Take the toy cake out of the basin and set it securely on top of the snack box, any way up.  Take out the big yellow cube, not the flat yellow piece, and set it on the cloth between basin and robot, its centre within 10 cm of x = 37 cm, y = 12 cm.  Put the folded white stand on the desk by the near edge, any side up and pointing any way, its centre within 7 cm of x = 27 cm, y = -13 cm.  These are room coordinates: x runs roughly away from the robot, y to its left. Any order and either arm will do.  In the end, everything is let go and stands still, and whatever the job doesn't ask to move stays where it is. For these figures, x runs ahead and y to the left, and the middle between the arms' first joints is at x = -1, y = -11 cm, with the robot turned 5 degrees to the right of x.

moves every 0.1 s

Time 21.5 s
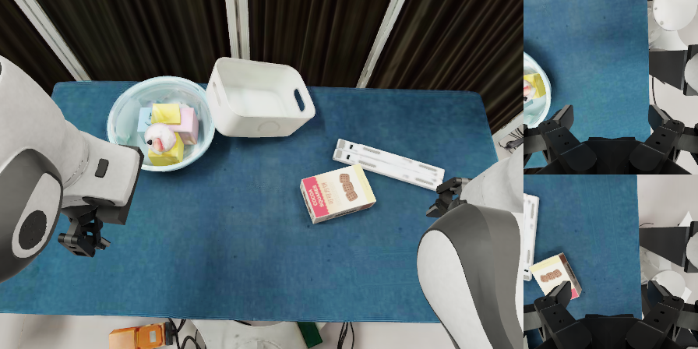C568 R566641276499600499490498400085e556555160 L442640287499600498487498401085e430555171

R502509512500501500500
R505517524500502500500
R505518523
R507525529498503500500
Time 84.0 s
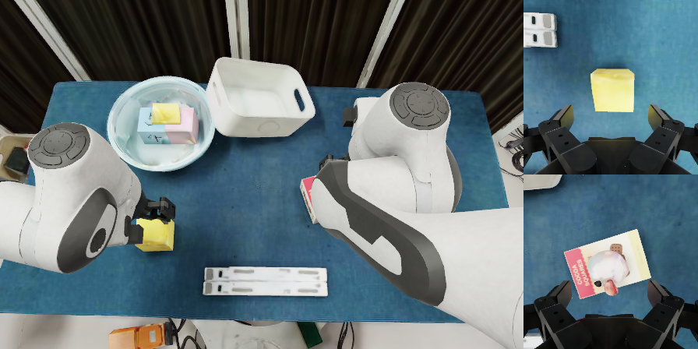C568 R546676319500599513600500499085e556549214 L441681297501600500400501497085e423547205

L496494496
L496503495
L496505495
L495505496
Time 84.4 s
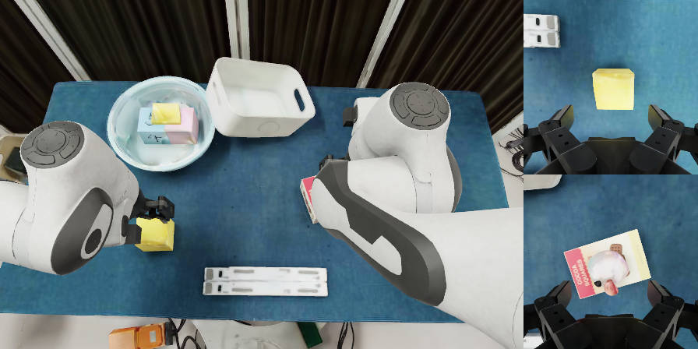C568 R546676319500599513600500499085e556549214 L441680296502600501400502497085e422548203

L495504497
L495504497
L495504497
L495503498
L495503498
L495503498
L495503498
L495503498
L495504498
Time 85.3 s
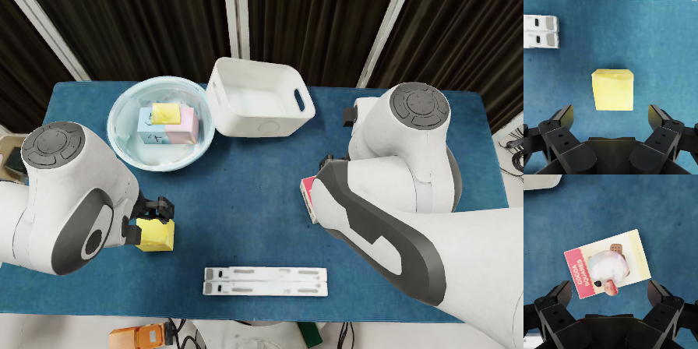C568 R546676319500599513600500499085e556549214 L441680296501600501400501497085e422548203

L496504498
L497503499
L498503500
L498502500
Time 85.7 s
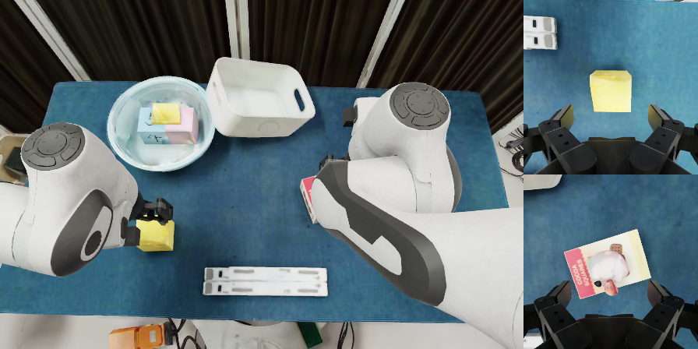C568 R546676319500599513600500499085e556549214 L441680296501600500400501496085e423548202

L498502500
L498502500
L499502500
L499502500
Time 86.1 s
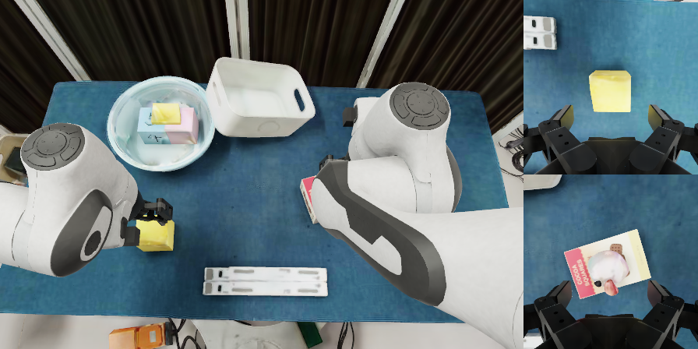C568 R546676319500599513600500499085e556549214 L440680296500600500400500496085e423548202

done
